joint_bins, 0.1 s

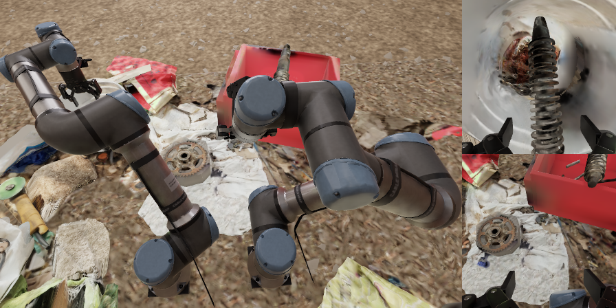R joints 1 -37 -106 -127 62 90, 259 -104 431, 46 1 -89, 0 -100 -1, 88. L joints -54 -135 -44 -101 95 28, 670 521 205, -18 -3 -98, 12 -99 1, 87. Camera -169 -43 982, 56 -3 -83, -8 -100 -2

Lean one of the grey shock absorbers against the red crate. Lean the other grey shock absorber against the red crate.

128 128 128 128 128 128 255 128 128 128 128 128 128 255
